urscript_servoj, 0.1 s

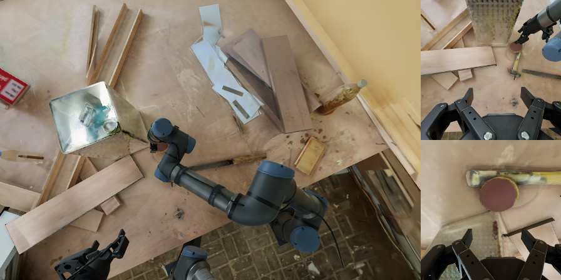R joints -51 -138 -62 -49 102 -208, 728 185 117, 16 39 -91, -93 37 0, 88. L joints -46 -54 -110 -85 70 40, 380 364 415, 48 -2 -88, -2 -100 1, 88. Camera 439 -38 1083, 17 -7 -98, -40 -92 0
servoj([-0.8817, -2.4013, -1.0783, -0.8466, 1.7715, -3.6251]) # right
rq_move(0) # right
servoj([-0.8011, -0.9438, -1.9218, -1.4798, 1.2132, 0.7048]) # left
rq_move(0) # left

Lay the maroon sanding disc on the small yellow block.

servoj([-0.8786, -2.4077, -1.0841, -0.8366, 1.7698, -3.6223]) # right
